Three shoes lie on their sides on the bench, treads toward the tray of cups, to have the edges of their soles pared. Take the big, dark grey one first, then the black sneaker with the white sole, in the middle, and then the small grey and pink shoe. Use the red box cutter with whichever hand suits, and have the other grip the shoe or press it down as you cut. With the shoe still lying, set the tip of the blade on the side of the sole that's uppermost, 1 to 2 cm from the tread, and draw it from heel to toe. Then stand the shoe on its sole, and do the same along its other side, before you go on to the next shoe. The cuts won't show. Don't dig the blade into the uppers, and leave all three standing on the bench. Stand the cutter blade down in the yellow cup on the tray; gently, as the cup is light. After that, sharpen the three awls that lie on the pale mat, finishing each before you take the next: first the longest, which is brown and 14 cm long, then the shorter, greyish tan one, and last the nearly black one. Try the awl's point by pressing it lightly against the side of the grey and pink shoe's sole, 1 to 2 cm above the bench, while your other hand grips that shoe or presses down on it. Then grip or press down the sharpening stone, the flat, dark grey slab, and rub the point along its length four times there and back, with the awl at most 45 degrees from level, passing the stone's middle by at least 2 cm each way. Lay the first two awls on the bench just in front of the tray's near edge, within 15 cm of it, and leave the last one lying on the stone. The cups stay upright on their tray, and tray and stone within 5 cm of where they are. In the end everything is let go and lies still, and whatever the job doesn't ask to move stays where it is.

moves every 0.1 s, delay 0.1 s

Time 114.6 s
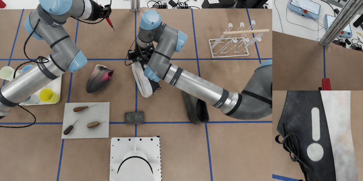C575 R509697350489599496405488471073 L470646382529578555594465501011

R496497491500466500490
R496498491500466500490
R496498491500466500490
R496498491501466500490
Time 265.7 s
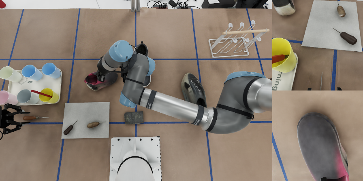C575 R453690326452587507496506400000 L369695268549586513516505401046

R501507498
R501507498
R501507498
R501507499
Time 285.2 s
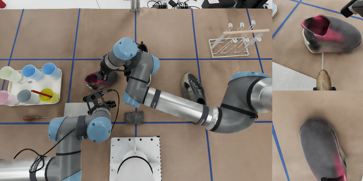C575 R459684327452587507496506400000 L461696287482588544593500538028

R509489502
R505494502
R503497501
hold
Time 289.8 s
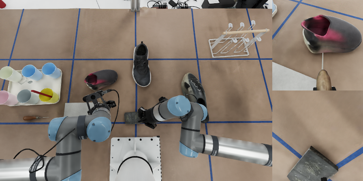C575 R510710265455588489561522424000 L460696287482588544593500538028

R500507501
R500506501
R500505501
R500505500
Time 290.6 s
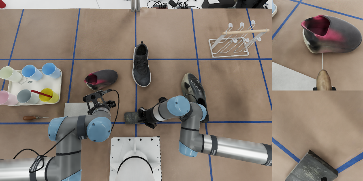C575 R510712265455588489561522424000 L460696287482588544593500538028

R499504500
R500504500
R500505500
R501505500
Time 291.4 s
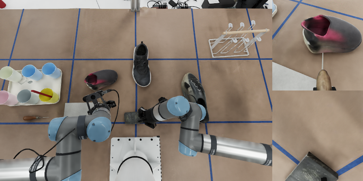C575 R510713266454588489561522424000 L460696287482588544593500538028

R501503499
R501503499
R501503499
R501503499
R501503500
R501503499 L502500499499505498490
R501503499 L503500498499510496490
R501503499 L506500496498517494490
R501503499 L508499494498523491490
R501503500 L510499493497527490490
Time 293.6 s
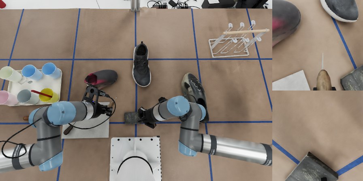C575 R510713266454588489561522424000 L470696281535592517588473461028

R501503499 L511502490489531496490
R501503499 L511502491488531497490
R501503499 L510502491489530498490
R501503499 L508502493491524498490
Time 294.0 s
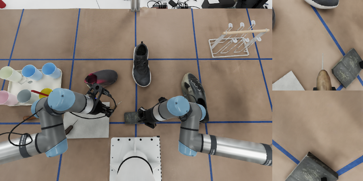C575 R510713266454588489561522424000 L473697278541591496573465441028

R501503499 L507502494491522499490
R501503499 L506502494492520500490
R501503499 L506503495492519501490
R501503500 L506503495493518501490
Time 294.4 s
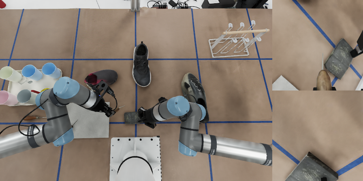C575 R510713266454588489561522424000 L474698276539590484562461432028

R501503499 L506503495493517501490
R501503499 L505502495494516501490
R501503499 L505502496494515501490
R501503499 L504501497495512501490
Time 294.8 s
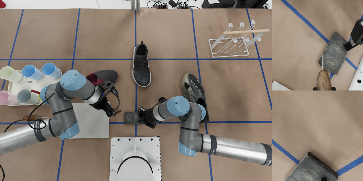C575 R510713266454588489561522424000 L476698275535589473552457426028

R501503499 L503501497496511501490
R501503499 L503501498496510502490
R501503500 L503502498497509502490
R501503500 L503502498497509502490
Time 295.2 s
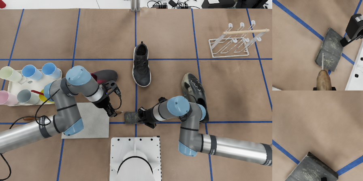C575 R510713266454588489561522424000 L476699274531589466545455423028

R501503499 L503502498497509501490
R501503499 L502501498497508501490
R501503499 L502501498497508501490
R501503499 L502501499498506501490
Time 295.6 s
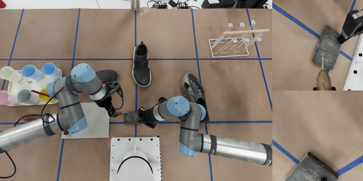C575 R510713266454588489561522424000 L477699273528588462540453421028

R501503499 L502501499498506501490
R502503499 L502501498498507502490
R501503499 L502501498497507502490
R501503499 L502501498497508502490
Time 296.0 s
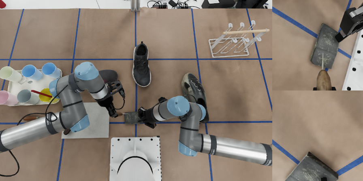C575 R510713266454588489561522424000 L478699273525588459536452420028

R501503499 L502501498497508502490
R501503499 L502501499498506501490
R501503499 L501501500499504501490
R501503499
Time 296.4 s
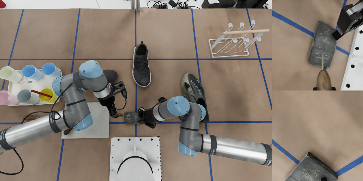C575 R510713266454588489561522424000 L478700272520587455531451419028

R501503499
R501503499
R501503499
R501503499
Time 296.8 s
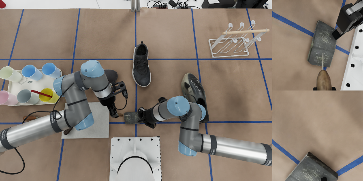C575 R510713266454588489561522424000 L478700272519587455530451419028

R501503499
R501503499 L498505499
R501503499 L497511498500499499490
R501503499 L496514498
R501503499 L493513497499501502490
R501503500 L492510497497503506490
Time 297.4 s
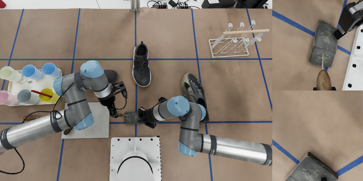C575 R510713266454588489561522424000 L478702272520587455531451419028

R501503499 L499506498497504507490
R501503499 L508503499498503506490
R501503499 L515501500498502504490
R501503499 L520501500
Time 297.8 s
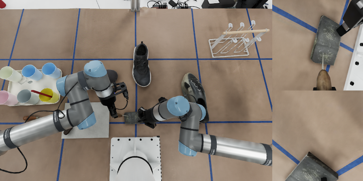C575 R510713266454588489561522424000 L478703272515587452531450419028

R501503499 L522501500
R501503499 L519501500
R501503499 L519501500
R501503499 L520501500500501501490
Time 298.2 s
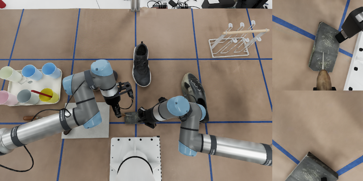C575 R510713266454588489561522424000 L482703273514587452531450419028

R501503499 L522501500
R501503499 L523501501
R501503499 L524501501
R501503499 L521501500
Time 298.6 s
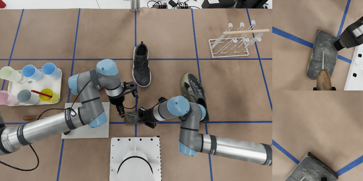C575 R510713266454588489561522424000 L488703273513587452531450419028

R501503499 L515501500
R501503499 L510501499
R501503499 L500501499499501500490
R501503499 L491501498
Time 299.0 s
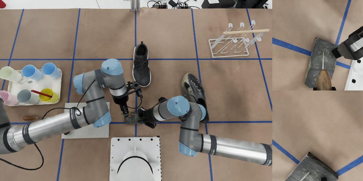C575 R510713266454588489561522424000 L491704274512587452531451419028

R501503499 L484501497499502501490
R502503499 L479501497
R501503499 L476501498
R501503499 L480501498
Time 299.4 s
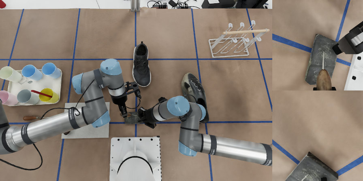C575 R510713266454588489561522424000 L488704273511586451530450419028

R501503499 L479501498499501501490
R501503499 L478501498
R501503499 L477500498
R501503500 L475500498499501501490
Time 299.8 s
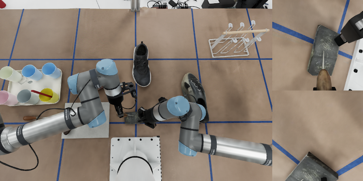C575 R510713266454588489561522424000 L483704273510586451530450419028

R501503499 L475500498
R501503499 L478500498
R501503499 L483500498499501501490
R501503499 L488501499
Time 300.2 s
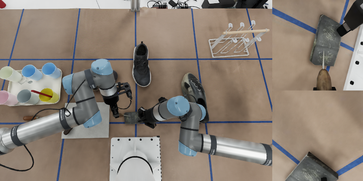C575 R510713266454588489561522424000 L478704272510586450530450419028

R501503499 L499501499
R501503499 L508501500500501501490
R501503499 L515501501
R501503499 L520501501
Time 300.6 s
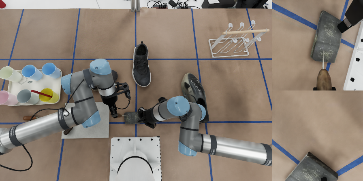C575 R510713266454588489561522424000 L477704272509586449529449419028

R501503499 L523501501499501501490
R502503499 L519501500
R501503499 L519501500
R501503499 L520500500
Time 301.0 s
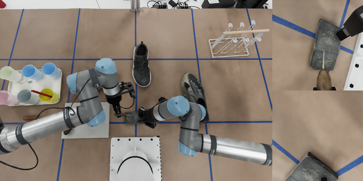C575 R510713266454588489561522424000 L482704273508586449529449419028

R501503499 L522500500
R501503499 L523500500
R501503499 L524501501500501501490
R501503499 L521501500
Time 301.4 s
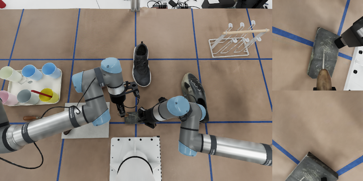C575 R510713266454588489561522424000 L487704274507586449529449419028

R501503499 L515501500
R501503499 L511501499
R501503499 L500501499
R501503499 L491501498499501500490
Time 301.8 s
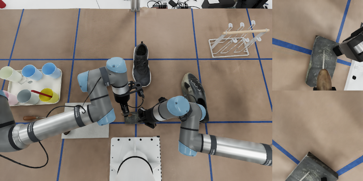C575 R510713266454588489561522424000 L491704274507586449529449419028

R501503499 L484501497
R501503499 L478501497499501501490
R501503499 L476501498
R501503499 L479501498
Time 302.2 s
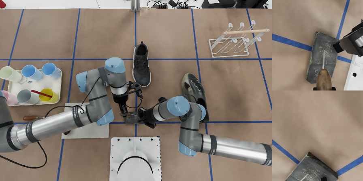C575 R510713266454588489561522424000 L487704273506585448529449419028

R501503499 L479501498500501501490
R501503499 L478501498
R501503499 L477501498499502501490
R501503499 L476501498
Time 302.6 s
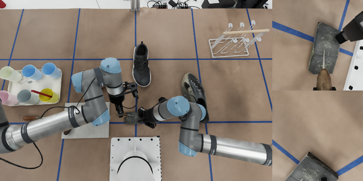C575 R510713266454588489561522424000 L483705273505585448528449419028

R501503499 L475500498
R501503499 L478500498
R502503499 L483500498
R501503499 L488500499500501501490
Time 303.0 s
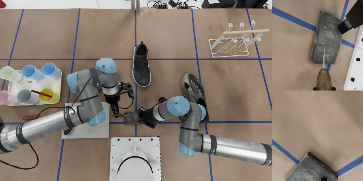C575 R510713266454588489561522424000 L477705273504585447528448419028

R501503499 L499500500
R501503499 L508500501
R501503499 L515501501
R501503499 L520501501499501501490
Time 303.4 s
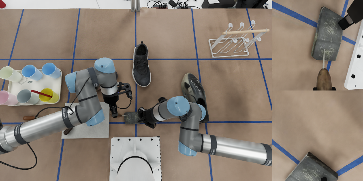C575 R510713266454588489561522424000 L477705273503585447528449419028

R501503499 L523501501
R501503499 L519501500
R501503499 L520501500
R501503499 L520501500
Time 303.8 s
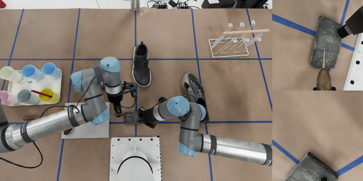C575 R510713266454588489561522424000 L482705274502585447527448419028

R501503499 L522501500
R501503499 L523501500
R501503499 L524501501
R501503499 L521501500500501501490
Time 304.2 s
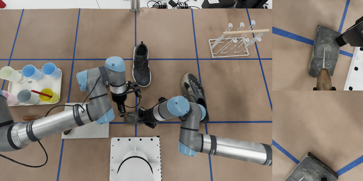C575 R510713266454588489561522424000 L486705274502584446527448419028

R501503499 L516500500
R502503499 L511500499
R501503499 L500501499
R501503499 L491501498
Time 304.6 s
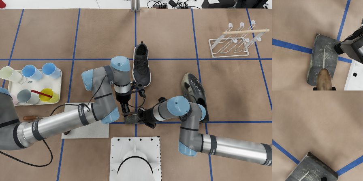C575 R510713266454588489561522424000 L490705274501584446527448419028

R501503499 L484501497499501500490
R501503499 L479501497
R501503499 L476501498499501501490
R501503499 L479501498
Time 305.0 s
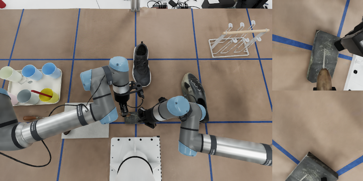C575 R510713266454588489561522424000 L487705274501584446527448419028

R501503499 L479501498
R502503499 L478501498500501501490
R501503499 L477501498
R501503499 L475501498500502501490
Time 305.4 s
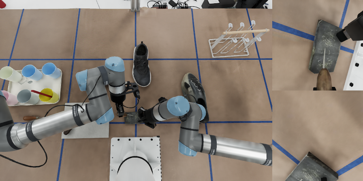C575 R510713266454588489561522424000 L482705273500584446527448419028

R501503499 L475501498
R501503499 L478501498
R501503499 L483501499
R501503499 L488501499499501501490
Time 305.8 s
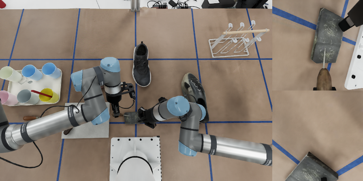C575 R510713266454588489561522424000 L477705273498584446526448419028

R501503499 L498500500
R501503499 L507500501
R501503499 L515500501
R502503499 L520501502
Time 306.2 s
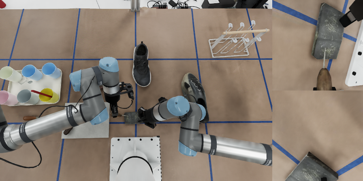C575 R510713266454588489561522424000 L476705273498584445526447419028

R502503499 L523501501
R501503499 L519501500
R501503499 L520501500500501501490
R501503499 L520501500
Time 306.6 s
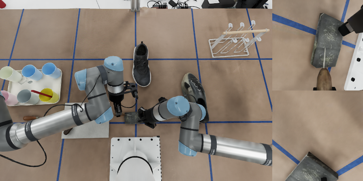C575 R510713266454588489561522424000 L480705274497583445526447419028

R501503499 L522501500
R501503499 L523501501
R501503499 L524500501
R501503499 L521500500
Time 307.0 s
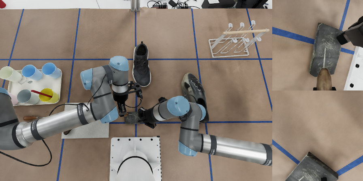C575 R510713266454588489561522424000 L485705274497583445526448419028

R501503499 L516500500499501500490
R501503499 L511501499
R501503499 L500501499
R501503499 L492501498
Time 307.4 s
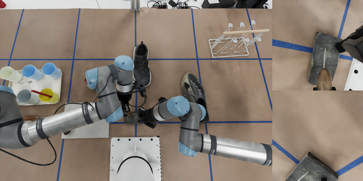C575 R510713266454588489561522424000 L489705275496583445525447419028

R502503499 L484501497499501501490
R501503499 L479501497
R501503499 L476501498
R501503499 L479501498
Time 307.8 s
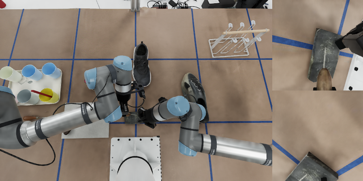C575 R510713266454588489561522424000 L487706274495583444525447419028

R501503499 L479501498500501501490
R502503499 L478501498
R501503499 L477501498
R501503499 L475501498500502501490
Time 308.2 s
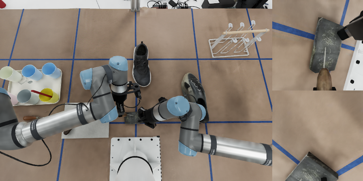C575 R510713266454588489561522424000 L482706274495583444525447419028

R501503499 L474501498
R501503499 L477501498
R501503499 L483501499
R501503499 L488501499499501501490
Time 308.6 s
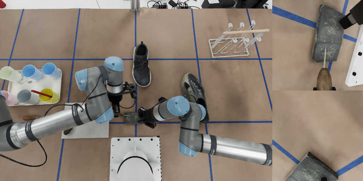C575 R510713266454588489561522424000 L476706273493583444524447419028

R502503499 L493494500
R502503499 L495488500
R501503499 L497478499
R501503499 L499470499
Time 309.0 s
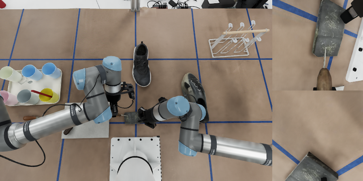C575 R510713266454588489561522424000 L474705273492582443524446419028

R501503499 L484463498507501495490
R501503499 L469458496515502491490
R501503499 L453455495522503487490
R501503499 L444453494526504485490
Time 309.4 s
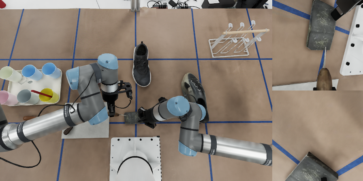C575 R510713266454588489561522424000 L469696273495586449521451415028

R502503499 L439451493528504483490
R501503499 L438449492529504483490
R501503499 L437448492529504482490
R501503499 L437447493530504482490
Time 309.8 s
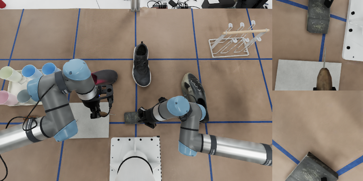C575 R510713266454588489561522424000 L456686272505595468513468406028

R501503499 L437446493530504482490
R502503499 L437446493530504482490
R501503499 L453457494522503486490
R501503499 L468469496515502490490
